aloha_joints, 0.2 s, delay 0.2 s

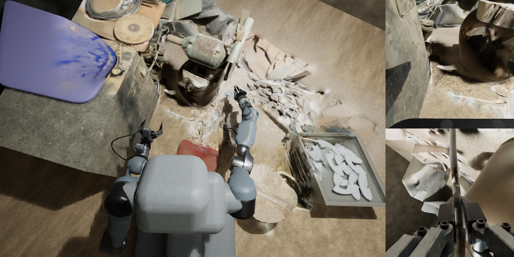R joints -36 78 43 47 142 -14 26, 744 -337 202, 91 20 -37, -39 74 -55, 9. L joints 103 -74 -33 -128 -13 12 1, 414 208 361, 95 -15 -27, -16 -99 0, 101. Camera 40 -45 1421, 30 1 -96, 2 -100 -1
[1.796, -1.292, -0.571, -2.238, -0.228, 0.216, 0.012, 1.00, -0.620, 1.358, 0.748, 0.812, 2.478, -0.242, 0.459, 0.09]

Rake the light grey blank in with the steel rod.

[1.796, -1.292, -0.571, -2.238, -0.228, 0.216, 0.012, 1.00, -0.576, 1.354, 0.732, 0.715, 2.543, -0.276, 0.412, 0.00]
